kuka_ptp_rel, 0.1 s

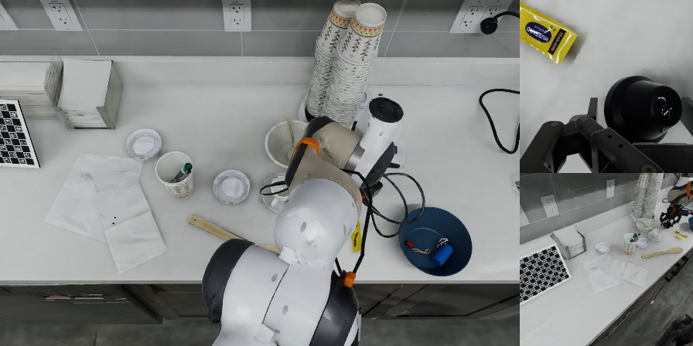R joints -20 39 -9 -88 7 128 23, 627 -325 22, -1 0 -100, 80 60 -1, 75. Camera 122 -73 1075, 46 -1 -89, 0 -100 1

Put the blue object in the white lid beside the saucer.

PTP_REL {A1 -0.02, A2 -0.06, A3 0.01, A4 -0.06, A5 -0.01, A6 0.00, A7 -0.02}
GRIP(75.7)
